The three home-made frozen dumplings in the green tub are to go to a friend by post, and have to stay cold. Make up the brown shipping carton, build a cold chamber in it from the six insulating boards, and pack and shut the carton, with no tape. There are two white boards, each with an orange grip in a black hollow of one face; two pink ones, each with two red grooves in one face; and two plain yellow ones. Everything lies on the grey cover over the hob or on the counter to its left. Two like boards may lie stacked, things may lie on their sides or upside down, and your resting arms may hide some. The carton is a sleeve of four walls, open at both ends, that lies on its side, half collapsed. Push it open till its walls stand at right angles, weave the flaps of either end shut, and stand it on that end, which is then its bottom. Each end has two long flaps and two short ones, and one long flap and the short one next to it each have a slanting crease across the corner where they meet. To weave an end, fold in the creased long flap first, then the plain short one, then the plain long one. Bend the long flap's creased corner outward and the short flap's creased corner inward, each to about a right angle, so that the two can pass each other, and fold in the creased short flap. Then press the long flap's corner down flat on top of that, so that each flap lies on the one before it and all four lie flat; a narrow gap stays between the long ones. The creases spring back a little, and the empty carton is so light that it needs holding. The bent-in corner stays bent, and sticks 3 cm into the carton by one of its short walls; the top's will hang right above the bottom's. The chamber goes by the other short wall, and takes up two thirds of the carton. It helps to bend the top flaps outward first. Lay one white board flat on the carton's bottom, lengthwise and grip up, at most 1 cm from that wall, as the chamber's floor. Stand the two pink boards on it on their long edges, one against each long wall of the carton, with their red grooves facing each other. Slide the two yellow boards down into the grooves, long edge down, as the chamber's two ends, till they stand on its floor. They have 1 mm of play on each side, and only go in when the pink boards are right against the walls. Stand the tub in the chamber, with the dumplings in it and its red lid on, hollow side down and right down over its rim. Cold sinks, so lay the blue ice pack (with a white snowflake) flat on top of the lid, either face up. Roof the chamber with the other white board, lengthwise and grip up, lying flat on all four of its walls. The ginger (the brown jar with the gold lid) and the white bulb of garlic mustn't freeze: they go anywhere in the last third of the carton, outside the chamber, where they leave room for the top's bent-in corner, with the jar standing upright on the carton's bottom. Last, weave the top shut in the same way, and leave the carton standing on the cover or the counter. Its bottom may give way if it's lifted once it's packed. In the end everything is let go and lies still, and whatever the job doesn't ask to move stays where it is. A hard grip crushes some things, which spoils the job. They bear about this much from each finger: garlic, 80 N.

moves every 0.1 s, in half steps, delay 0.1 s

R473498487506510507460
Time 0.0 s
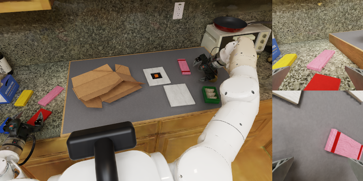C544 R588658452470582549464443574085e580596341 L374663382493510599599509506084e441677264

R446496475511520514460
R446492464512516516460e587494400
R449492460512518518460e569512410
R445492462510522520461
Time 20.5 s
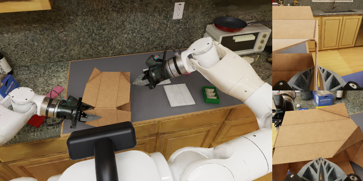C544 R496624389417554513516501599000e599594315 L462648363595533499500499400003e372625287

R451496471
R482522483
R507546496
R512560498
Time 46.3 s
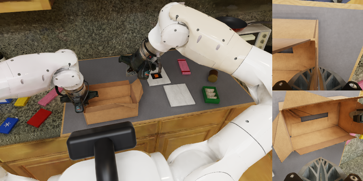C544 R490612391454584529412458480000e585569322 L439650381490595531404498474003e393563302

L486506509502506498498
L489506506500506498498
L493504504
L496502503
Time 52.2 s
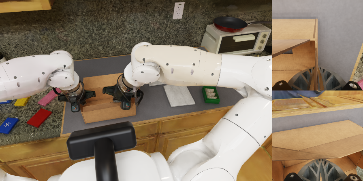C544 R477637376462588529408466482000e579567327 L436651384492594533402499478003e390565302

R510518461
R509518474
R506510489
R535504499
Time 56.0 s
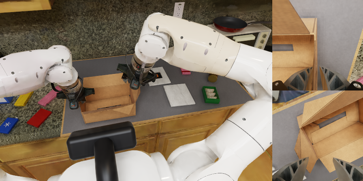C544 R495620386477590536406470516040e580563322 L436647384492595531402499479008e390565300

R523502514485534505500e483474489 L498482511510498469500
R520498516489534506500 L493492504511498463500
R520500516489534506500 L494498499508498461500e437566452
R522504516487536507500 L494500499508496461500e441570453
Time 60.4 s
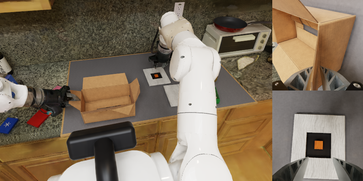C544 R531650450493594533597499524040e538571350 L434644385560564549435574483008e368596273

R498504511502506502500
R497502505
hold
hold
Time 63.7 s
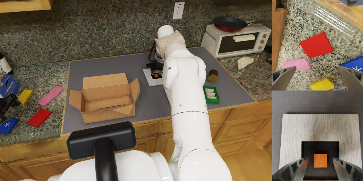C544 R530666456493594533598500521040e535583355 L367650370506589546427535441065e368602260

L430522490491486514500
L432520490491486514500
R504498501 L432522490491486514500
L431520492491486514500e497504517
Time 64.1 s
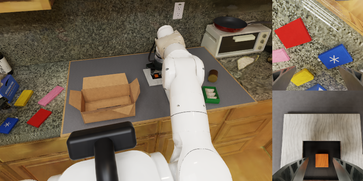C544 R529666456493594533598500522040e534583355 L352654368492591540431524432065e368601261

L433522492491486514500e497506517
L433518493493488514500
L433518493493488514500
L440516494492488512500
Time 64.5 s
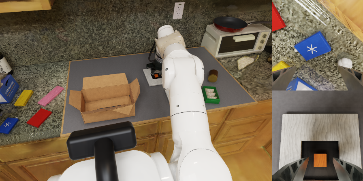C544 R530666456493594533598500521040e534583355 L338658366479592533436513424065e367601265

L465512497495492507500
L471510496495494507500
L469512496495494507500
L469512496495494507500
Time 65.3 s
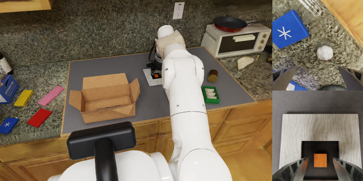C544 R529666456493594533598500521040e533583355 L324662364468591525444503417065e367600269

L487506499
L490506500496498503500
L489506498
L494504499
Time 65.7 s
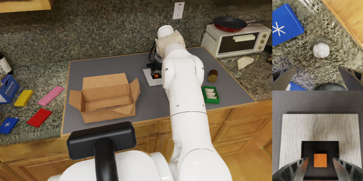C544 R529666456493594533598500521040e533583355 L321662364465591524445501416065e367600270

hold
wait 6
R500504500
R500508500
R500512498
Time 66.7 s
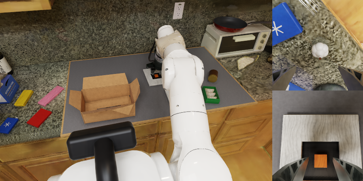C544 R529666456493594534598500522040e533583355 L320663364465591523445500416065e367600270

R502514498
R501516496
R502514498
R501514496
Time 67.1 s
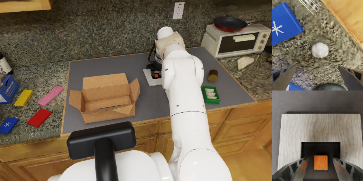C544 R529667456493594534598500522040e533583356 L320663364465591523445500416065e367600270

R502514498
R502514498
R501516496
R500500500500500500500
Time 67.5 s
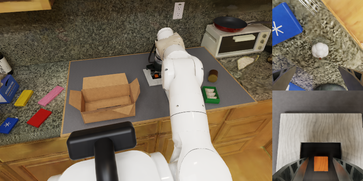C544 R529668457493594535598500522040e533584356 L320663364465591523445500416065e367600270

R500500500
hold
hold
hold
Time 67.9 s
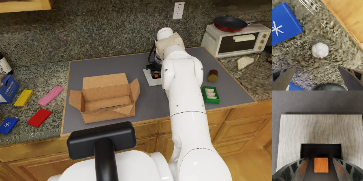C544 R529668457493593535598500522040e533584356 L320663364465591523445500416065e367600270

hold
R502502498500500500460 L496528493
R502502498500500500460 L493550487
R504502497500500500474 L494558479
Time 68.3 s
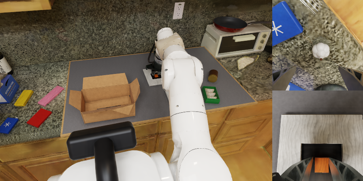C544 R529668457492593535598500522023e533584356 L320666364465590524445501417065e367600270

R502502500500500500482 L494546483
R502502500500500500482 L498526490
R502502500500500500482 L497520495
L494520501
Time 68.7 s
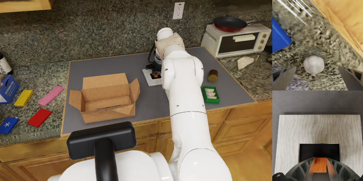C544 R529668457492593535598500522020e533584356 L319674361465591523445500417065e367602268

L494524499
L494518499
L496514501
L494514501
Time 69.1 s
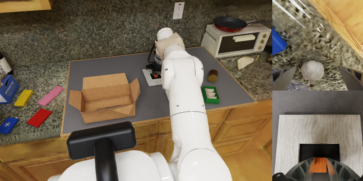C544 R529668457492593535598500522020e533584356 L318678361465591523445500417065e367602269

L496514501
L496514501
L496510501
L498504500
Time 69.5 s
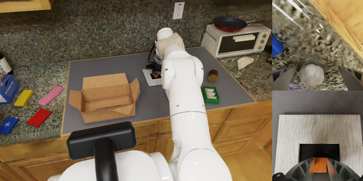C544 R529668457492593535598500522020e533584356 L317680362465591523445500417065e367603270

hold
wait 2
L500504500
L500506500
L500510500
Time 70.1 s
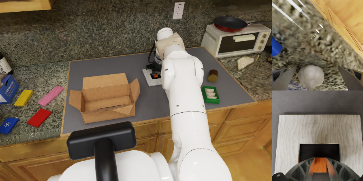C544 R529668457492593535598500522020e533584356 L317681362465591523445500416065e367603270

L500510500
L500510498
L500510498
L500510500
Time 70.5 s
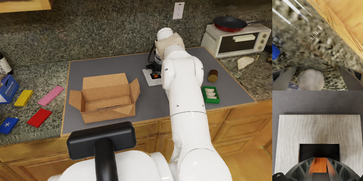C544 R529668457492593535598500522020e533584356 L317683362465591524445500416065e367603270

L500512498
L500500500
L500500500500500500500
L500500500
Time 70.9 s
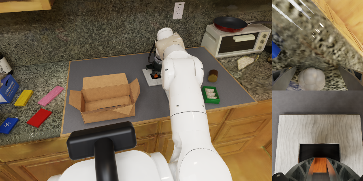C544 R529668457492593535598500522020e533584356 L317683363465590524445501416065e367603270

hold
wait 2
L503490495500500500460
L505480493500500500460
L504482497502500500460
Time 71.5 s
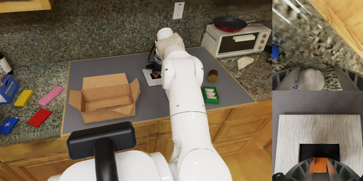C544 R529668457492593535598500522020e533584356 L317682362464590523445500416042e367603270

L500488502502500500468
L500496500500500500480
L498496502
L498494502
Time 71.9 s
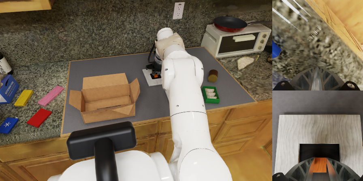C544 R529668457492593535598500522020e533584356 L317681361464591523445500417000e367603269

L498496502
L500496502
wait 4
R495458495500498500490 L509464494500500500540
R490414490502494498490 L518430488500500500540
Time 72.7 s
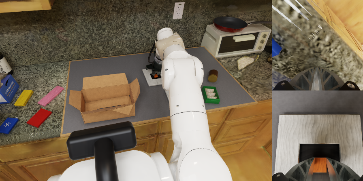C544 R529668456492594534598500522020e533582355 L317680361464591523445500416005e367603269

R469386486508482498490 L509408506504500499540
R446386478510472498490 L499408516504500499540
R447408470507474496490 L493444514502500502526
R454420477507476496490 L498480509502500502512
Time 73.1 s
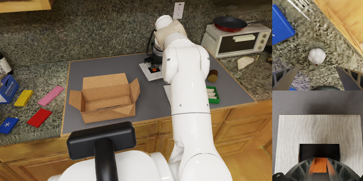C544 R524650451490593535594497534020e532570350 L319663361465590524445501416063e367601268

R458428476505478497490
R456430476506476499490 L500504498
R452432475508474498490
R456438476508478498490e476460464
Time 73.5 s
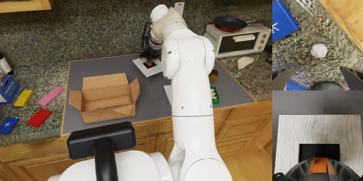C544 R516638446486592536587494549020e530561343 L319662362464590525445501416069e367601268

R453444471507474496490e473462461
R446450466509466494490
R458464476507476496490
R462472475507478496490
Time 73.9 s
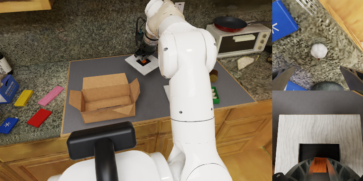C544 R508629440481591537576490564020e527554336 L319662362464590524445501416069e367601268

R455474469507470496490
R443476461507464496490
R446480464509464496490
R447488462509464494490
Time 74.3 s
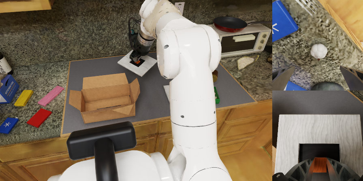C544 R499626433476590536560485579020e525549330 L319662362464590524445501416069e367601268

R447488462509464494490
R447490460509464494490
R447492460509464496490
R445492460509464496490
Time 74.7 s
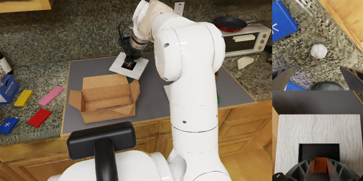C544 R489626425470589534537478590020e523545325 L319662362464590524445501416069e367601268

R445492460509464494490
R442490459509464494490
R442492457507464494490e500490482
R444492458507466496490e503492483
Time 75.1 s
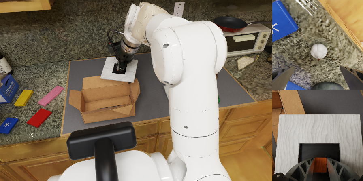C544 R478626417465589530512472595020e522543321 L319662362464590524445501416069e367601268

R452492465506472499490
R464490475505478497490
R477492486506488499490
R481492488504490499490
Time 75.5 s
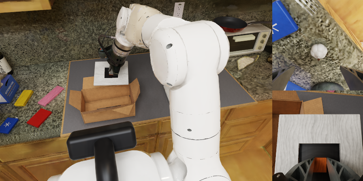C544 R469626410462589526494469595020e522542318 L319662362464590524445501416069e367601268

R479492488504488499490
R477492486504488499490
R481492490504490499490
R484492493504492499490
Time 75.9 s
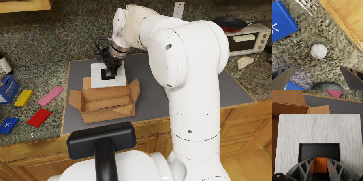C544 R466626407460589525487468594020e521542317 L319662362464590524445501416069e367601268

R484492493504492499490
R484494493504492499490
R484494493504492499490
R489492494504494499490
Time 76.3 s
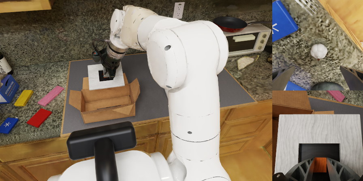C544 R464626406460589524481467593020e520542317 L319662362464590524445501416069e367601268

R492492500
R494492501
R495492503
R496492503
R496494503
R496492503
R496494503
R496496501
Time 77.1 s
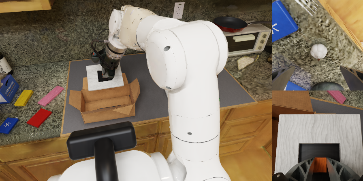C544 R463626405460588524480466592020e520541316 L319662362464590524445501416069e367601268

hold
hold
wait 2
R490510473 L492522502
R481520447500502500490 L487542505
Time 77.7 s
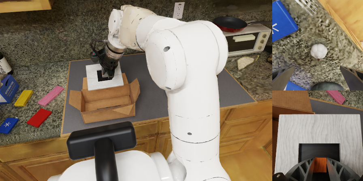C544 R462625404460588524480465592020e520541315 L319663362464590525445501416069e367601268

R477526431 L482556502
R485542448 L485552505
R492560463500502498490 L485552505
R499550476 L490534502
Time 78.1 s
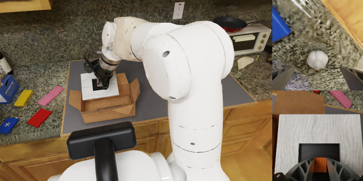C544 R458632394460588525481465592020e518539309 L315673363464590525445502416069e367602270

R501552485e505504515 L492530502
R501562496e506508529 L489532508
R505572483490502500490 L493524504
R505566476485500499490 L496508501
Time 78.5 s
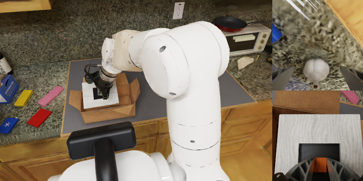C544 R458643392461588525481465592020e518540311 L314680364465590525445501416069e367602272

R501558485476500495490
R499554494468502492490
R497532505479502496490
R495530503480500494490
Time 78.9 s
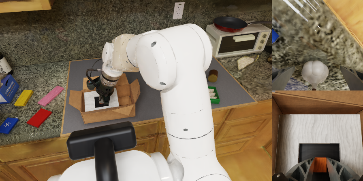C544 R458653389464592511480481596020e515545321 L313680364464590524445501416069e367602273

R496530501477500488490
R495532505479500488490
R496528503488500490490e491530537
R498524500494500493490e499518523
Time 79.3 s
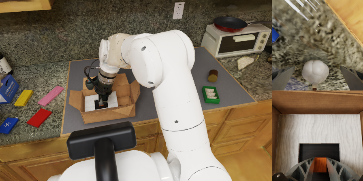C544 R457658390470595499480495598020e512552329 L313680364464590524445501416069e367602273

R497518496497500495490
R500516500497502495490
R500516498497500495490
R499518496496500493490
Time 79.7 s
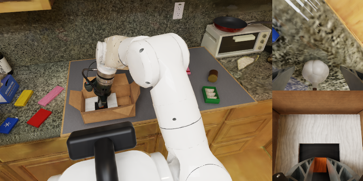C544 R456661390474596497480498598020e511554332 L313680364464590524445501416069e367602273

R502514498497500495490
R502508498e509508512
R504504499e512504510
hold
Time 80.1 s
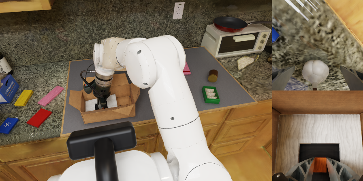C544 R456663389477597495479500598020e509556333 L313680364464590524445501416069e367602273

R503502504
hold
hold
hold
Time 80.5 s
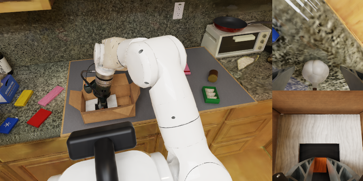C544 R456663390476597495480500598020e510556334 L313680364464590524445501416069e367602273

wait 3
R500500498500500500514 L500500500500500500460
R500500498500500500512 L500500500500500500460
R500476500500500500509 L500500500500500500460
R500450500 L500500500500500500460
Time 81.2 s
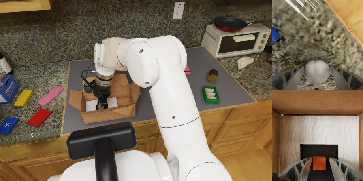C544 R456663390476597495480500598030e510556334 L313680364464590524445501416040e367602273

R499428504 L500500500500500500461
R499424504e520480488 L500500500500500500461
R498434502e518484490
R498432502
